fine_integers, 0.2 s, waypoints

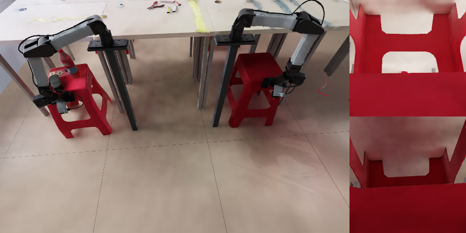R 0 -658 -344, 48 5 -87, -1 100 5, 98. L -30 721 -350, 65 13 -75, -18 98 1, 98. Camera -954 8 550, 63 -1 -78, -4 -100 -2
23,-65828,-34425,21,26373,693,9820,-2967,72096,-35016,-2109,24062,941,9798

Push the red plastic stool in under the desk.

4149,-68056,-33561,317,25254,138,9820,2403,73661,-33908,-2044,22761,637,9820
